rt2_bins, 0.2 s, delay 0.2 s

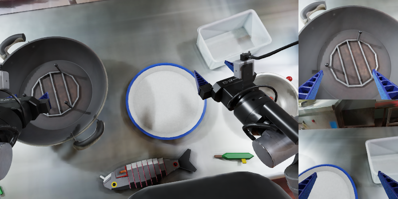R 429 -220 177, 89 26 -38, 22 -96 -16, 103. L 432 296 184, 70 -8 -71, -10 -99 2, 86. Camera 155 11 838, 30 -5 -95, -17 -99 0

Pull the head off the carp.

0 116 131 127 149 165 129 11 103 111 130 133 155 159 128
